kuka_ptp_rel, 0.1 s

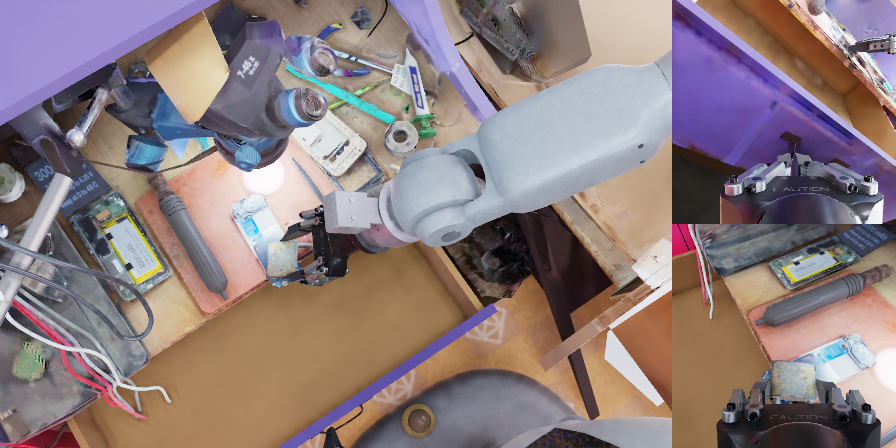R joints 24 53 -82 108 87 -28 14, 441 60 22, 29 52 -80, 87 -48 0, 52. L joints 118 -62 -22 -115 -55 -5 11, 213 139 -78, 78 -42 -46, -1 -74 67, 6. Camera 226 121 1025, 21 -14 -97, -55 -83 0

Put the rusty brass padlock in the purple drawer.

R: PTP_REL {A1 0.67, A2 -0.43, A3 0.29, A4 1.11, A5 0.93, A6 -0.72, A7 0.65}
R: GRIP(10.5)
L: GRIP(0.0)
